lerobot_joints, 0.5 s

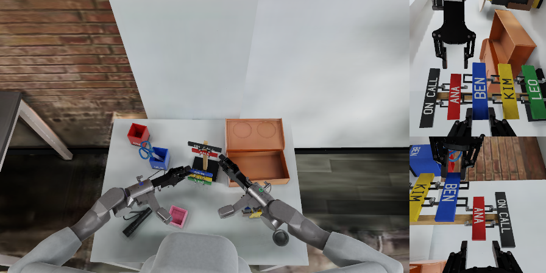R joints 32 70 -70 -123 -32 12 -15, 427 -77 200, 74 67 -5, 7 1 100, 38. L joints -17 59 49 -110 37 -20 6, 404 48 156, 47 -87 -12, -16 4 -99, 24. Camera 15 -21 1214, 45 1 -89, 2 -100 0
{"right_j1.pos": 32.1, "right_j2.pos": 70.0, "right_j3.pos": -69.7, "right_j4.pos": -123.0, "right_j5.pos": -32.3, "right_j6.pos": 12.2, "right_j7.pos": -15.2, "right_grip.pos": 54, "left_j1.pos": -17.1, "left_j2.pos": 59.4, "left_j3.pos": 48.9, "left_j4.pos": -109.8, "left_j5.pos": 37.0, "left_j6.pos": -19.6, "left_j7.pos": 6.3, "left_grip.pos": 34}

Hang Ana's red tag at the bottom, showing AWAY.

{"right_j1.pos": 2.8, "right_j2.pos": 60.6, "right_j3.pos": -36.6, "right_j4.pos": -122.6, "right_j5.pos": -42.2, "right_j6.pos": 3.7, "right_j7.pos": -4.6, "right_grip.pos": 54, "left_j1.pos": -17.1, "left_j2.pos": 59.4, "left_j3.pos": 48.9, "left_j4.pos": -109.8, "left_j5.pos": 37.0, "left_j6.pos": -19.5, "left_j7.pos": 6.3, "left_grip.pos": 0}
